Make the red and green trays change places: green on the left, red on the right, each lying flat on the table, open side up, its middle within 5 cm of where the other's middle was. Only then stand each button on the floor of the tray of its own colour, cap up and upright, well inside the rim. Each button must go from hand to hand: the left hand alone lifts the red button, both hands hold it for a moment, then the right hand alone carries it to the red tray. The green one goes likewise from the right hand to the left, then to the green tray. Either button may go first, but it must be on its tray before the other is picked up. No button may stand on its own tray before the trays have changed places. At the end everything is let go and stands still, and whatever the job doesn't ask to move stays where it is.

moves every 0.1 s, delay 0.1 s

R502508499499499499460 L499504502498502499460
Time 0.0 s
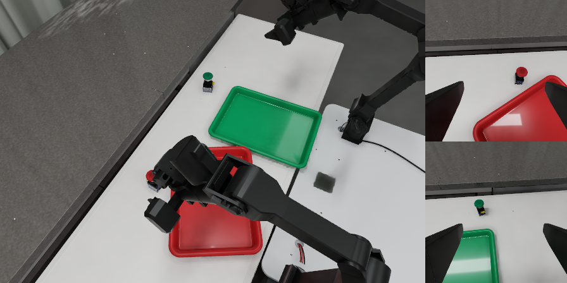C555 R544644454434565538551501586086 L474650327435567537550501586087

R505515498498498498460 L499508503495505498460
R510529496495497496463 L498516506491510495464
R513538494494495495485 L497521509488514494486
R517552492491494494506 L495528512486518492506
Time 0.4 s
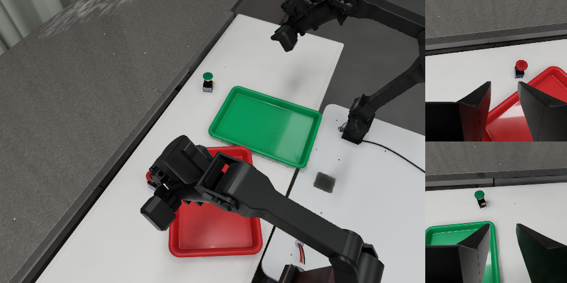C555 R547652453436570533548503587031 L473655329442573537558505581032

R519560490490494494500 L495531513485521490500
R520563490488495495500 L495534514486523489500
R520563490488495496500 L495534513488524489500
R518554492489497498500 L495534514490525488500
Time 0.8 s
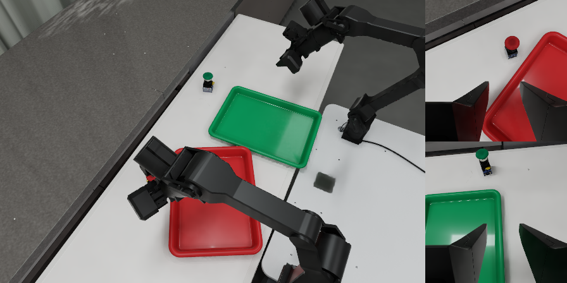C555 R555676449440578517543513590034 L471668334465587535580508559033

R515546493491498499500 L495535515491525487500
R510531495494499500500 L495535515493525487500
R507521496495499500500 L494536514495525488500
R503509498 L495531513498522489500
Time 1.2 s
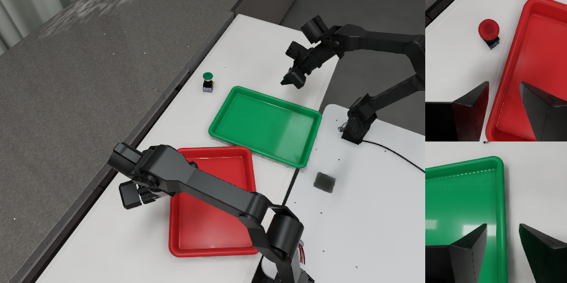C555 R561692446441581506541523588034 L470683340495594533596495528033

R501503500 L496527512500518490500
L497517508501513493500
L498512505501509495500
L499505502500504498500
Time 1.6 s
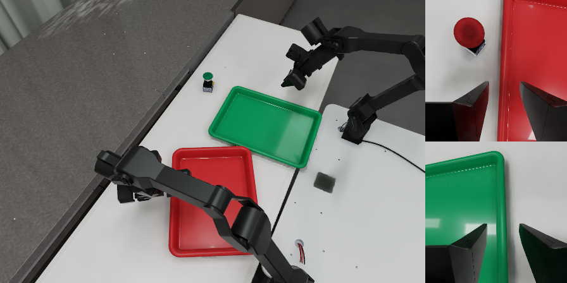C555 R562694446441581505540524588034 L469693344515594532598482506033

hold
hold
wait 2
R499505500500500498500 L501505501499501498500
R498512498500499495500 L502511502499501496500
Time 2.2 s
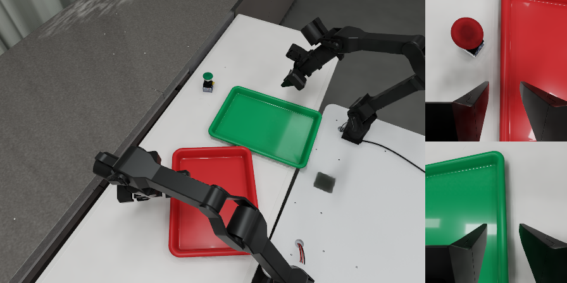C555 R561694446441581505540524588034 L469694344517593532598481504033

R497521498500498492500 L504520504498501492500
R496527497500498489500 L505527504497501490500
R495529497500499491500 L506529505497501492500
R494528498500499494500 L506527505498500495500
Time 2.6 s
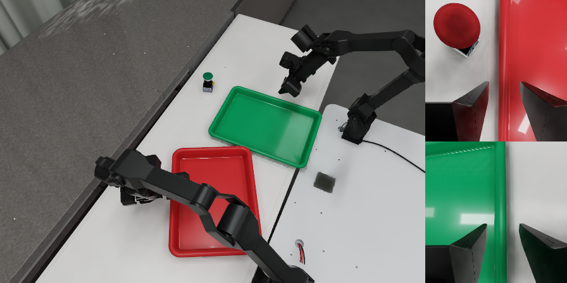C555 R560703445451587503540519590034 L470702345527592529596471503033

R494524499 L506523505
R495519499 L506519504
R496515499 L505515503
R497513499 L503512503
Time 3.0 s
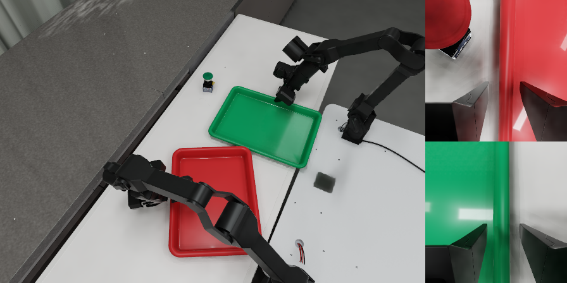C555 R558712444454589502540518590034 L473711347530591527595468504033

R498507500501501501466 L502506502500500500467
R499502500500501500466 L501502501500501500467
R500500501500500500481 L500500500501500500482
R499499501501500500486 L500500500501500500489
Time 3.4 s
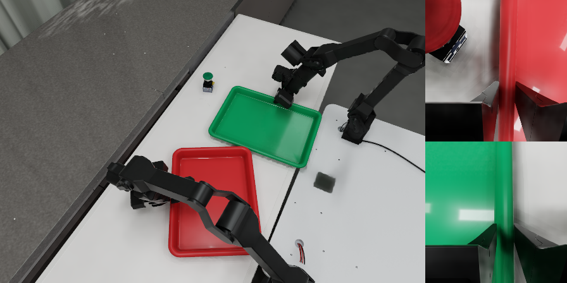C555 R558714443454589502540518590014 L474713348530591527595468504013

R500500501501500500486 L500500499500500500489
R500500501500500500486 L500500500500500501489
hold
hold
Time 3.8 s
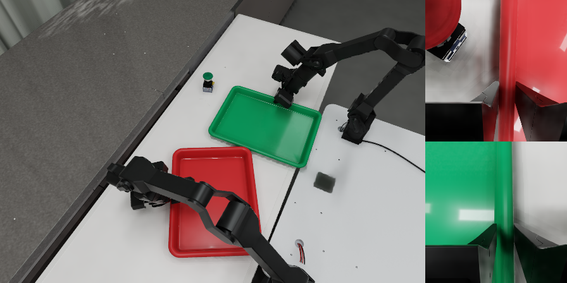C555 R558714444454589503540518590014 L474713347530591528595468504013

hold
hold
L500491498
L501482495501499502490
L500469489503497504490
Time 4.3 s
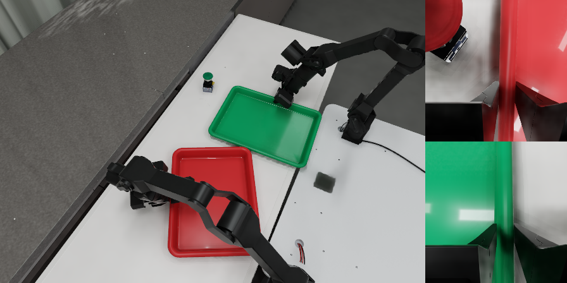C555 R558714444454589503540519590014 L474711347529592528595469504012

L501460484504495505490
L502455477504493506490
L503453472504492506490
R496498493 L504454467503488505490
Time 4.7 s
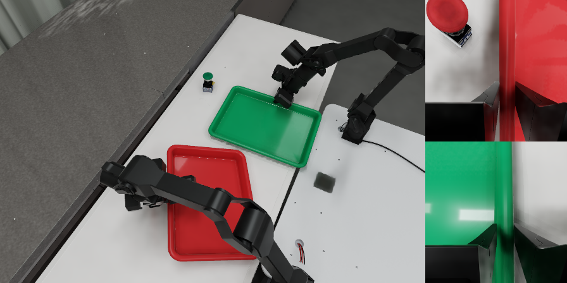C555 R558714444454589503540519590014 L473695340519592534597477509011

R492497487 L505455465503485505490
R486497474500499500490 L510460462502478503491
R481496466 L513465460502473502491
R476498456499498500490 L516470461502469500491
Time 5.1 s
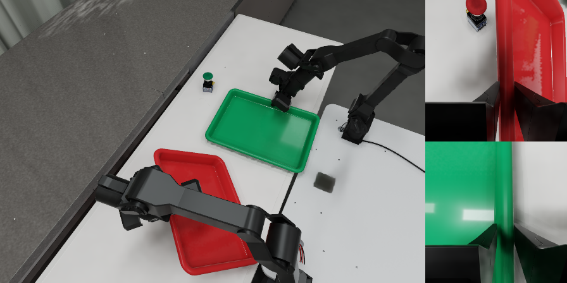C555 R554713437454589503539517590013 L476678326504592539593482531010

R472499450 L516473462503469500491
R471500448499498500490 L515475464503469500491
R471500448499498500490 L515475464503470500491
R472500449499498500490 L513479469503474500491
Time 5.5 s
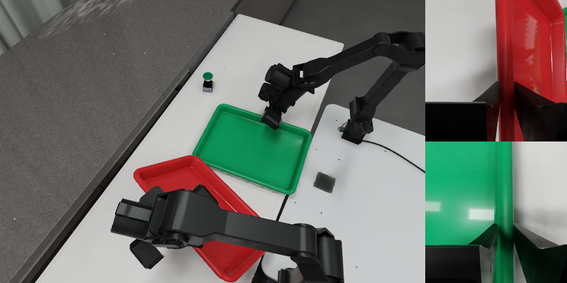C555 R543713418454589502537518591013 L481666310485591539572482567010

R471500448 L512482474504477500491
R471500449500498500490 L508488483503484500491
R471500448 L506492489502489500491
R472500451499498500490 L502496495501495500491
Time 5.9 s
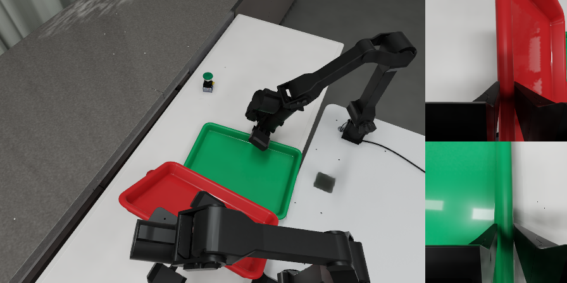C555 R531713398454589501535517592012 L485660301474589536550480584010

R474501452 L501498498
R478502459500499499490
R481503465
R487504475500499499490
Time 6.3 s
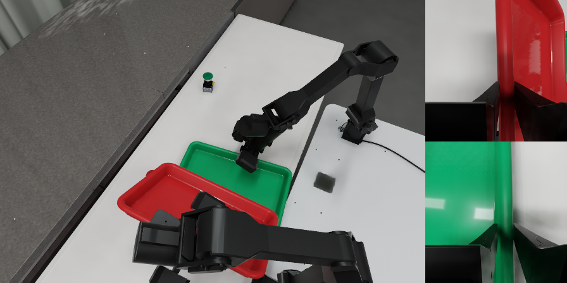C555 R521713380454589500533517593012 L485659300473589536548480586010

R491504482
R496503491500499500522
R500502497500500500522
R501502500500500500520
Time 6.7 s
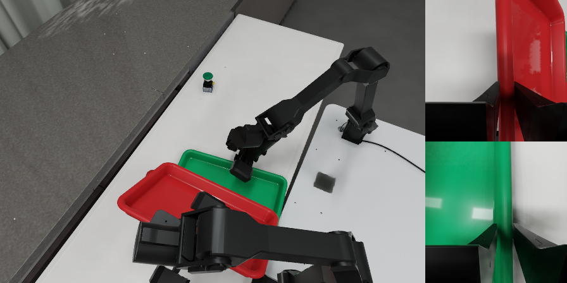C555 R518714374454589500532517593024 L485659300473589536548480586010

hold
hold
hold
R502501499
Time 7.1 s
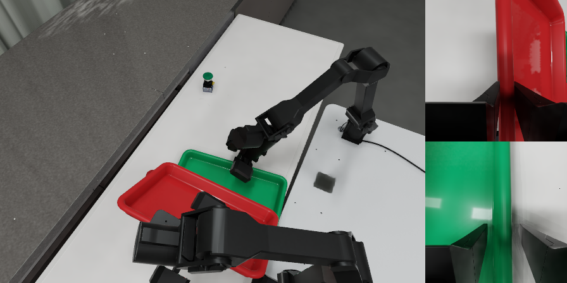C555 R518714375454589500532517593033 L485659300473589536548480586010

hold
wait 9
R505489500
R511479500
R521461508499499501536 L503500508
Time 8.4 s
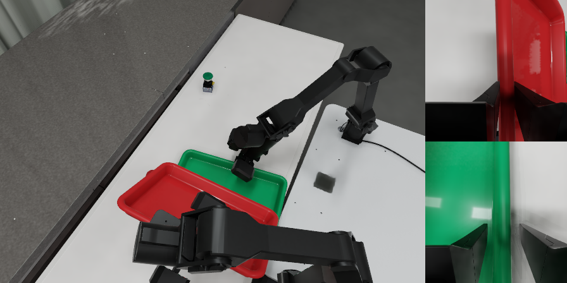C555 R519712374454589500532517593033 L485659300473589536548480586010

R529449515500498502536 L507500516501500499491
R529455538501496506522 L514501531502500498491
R525466556502494510500 L519500541503501497491
R522474567504496513500 L524500554504501497491
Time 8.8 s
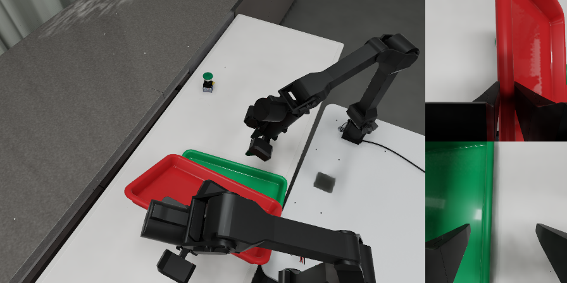C555 R529694385449586498528519594070 L489659309475589537548478585010

R522475567506497514500 L526500559504501497491
R522475568510499515500 L528500562505500496491
R522475569512501515500 L528500562506499496491
R521477563514503513500 L528504562506500496491
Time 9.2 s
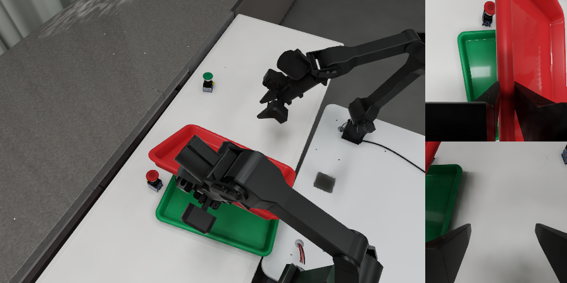C555 R538684412433574503521515597069 L499659333478588542548472583010

R520479558514503511500 L527508562506500496491
R514485541511503508500 L527513561504501496491
R509490528508502505500 L527517560502502496491
R504496511504501502500 L527521559501503497491
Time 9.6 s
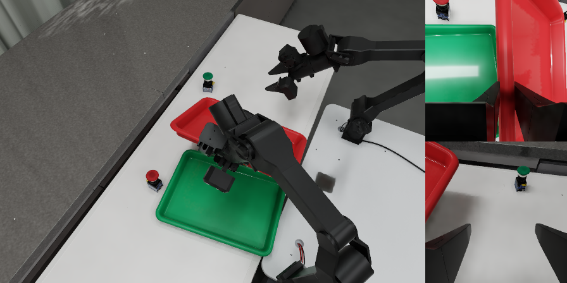C555 R544676432424562517524503597069 L510663358483586548547465581010

R502499504 L527524558500503498491
L527525557
L526526555500502500491
L520531542
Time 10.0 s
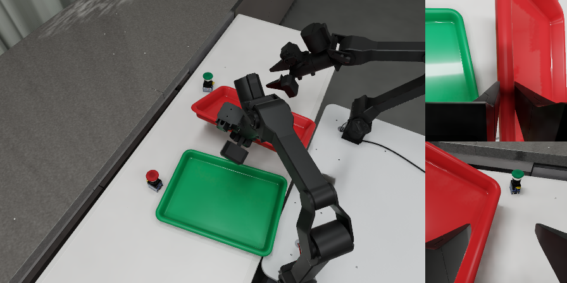C555 R545676434423561519524501597069 L521674381486587548549464579010

L514536530500501499491
L508541518499501498491
L505543513499501498491
L503541506
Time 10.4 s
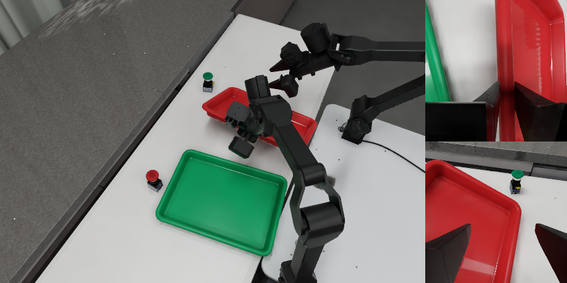C555 R545676434423561519524501597069 L527689392489587547550464579010

L501536504
L500536502
L499537500
L500531500
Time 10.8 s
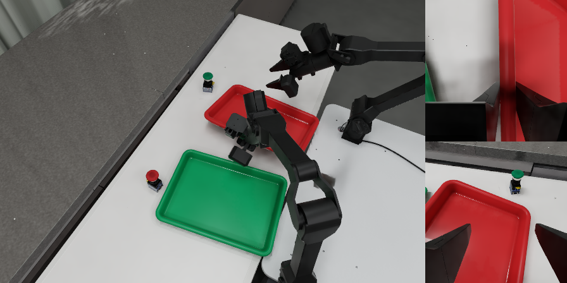C555 R545676434423561519524500597069 L527703394490587549550462578010

L500525499
L500518500
L499517499
L500511499499501500525
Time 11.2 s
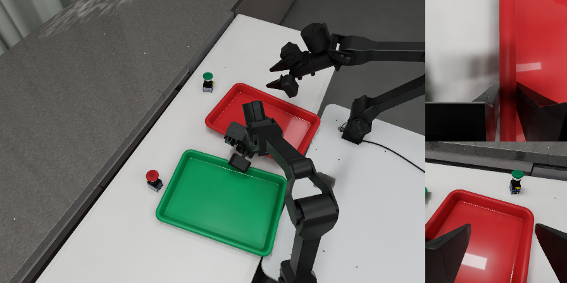C555 R545676434423561519524500597069 L527711394490587549550462578011

L500506498499501500525
L500504498499501501521
L499502499
hold
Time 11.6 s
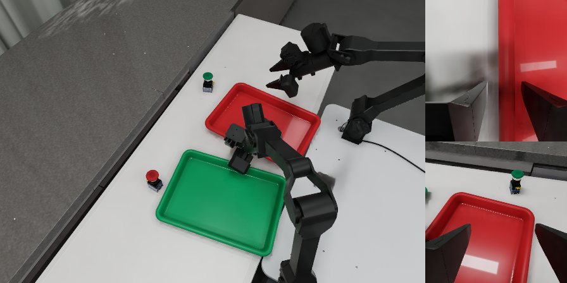C555 R545676434423561519524500597069 L527713394490587548551463578035

hold
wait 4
R494502503500501501500 L501491494
R488503507501502502500 L502482489
R477506513502504503500 L507467478501502501537
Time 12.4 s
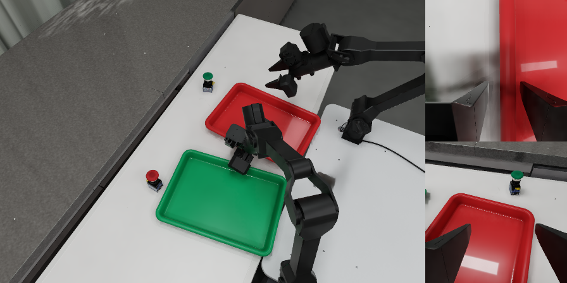C555 R543676435423560520525500597069 L528711392490587548551463578033

R469508518503505504500 L511457469502505502537
R459512524503507506500 L519463463506516506523
R452513528503509508500 L526475460510526510500
R450514529503510509500 L530483460512531514500
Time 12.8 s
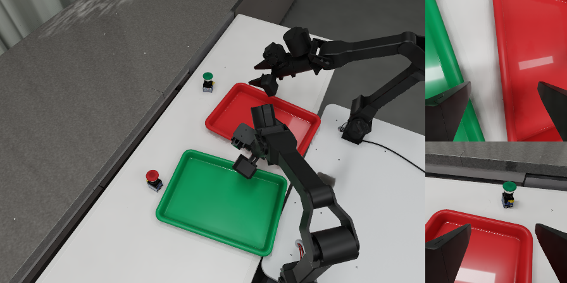C555 R530680443421554528533499594069 L533697380492584554564462567071

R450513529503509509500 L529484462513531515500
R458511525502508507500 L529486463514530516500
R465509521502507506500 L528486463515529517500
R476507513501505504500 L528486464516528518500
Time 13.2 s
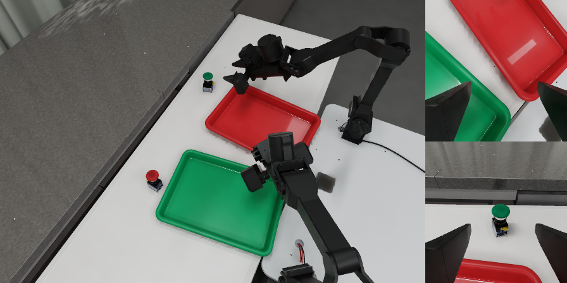C555 R512686453420545540544499590069 L546690365504572569591470527071

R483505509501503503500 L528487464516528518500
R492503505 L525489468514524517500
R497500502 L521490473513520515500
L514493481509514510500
